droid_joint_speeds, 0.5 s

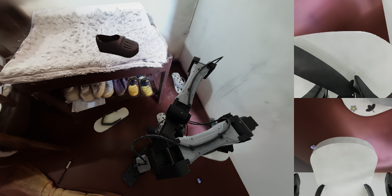R joints 96 77 59 -65 -30 76, -109 -4 152, -51 4 -86, 30 -93 -22, 98. L joints -124 106 100 -74 16 -55, -251 -61 187, -31 2 -95, -90 -34 29, 30. Camera -21 189 750, 30 -42 -86, -79 -61 1

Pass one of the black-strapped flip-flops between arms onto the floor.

[0.06, 0.01, -0.08, 0.13, 0.01, 0.07, 0.00, 0.00, 0.00, 0.00, 0.00, 0.00, 0.00, 1.00]
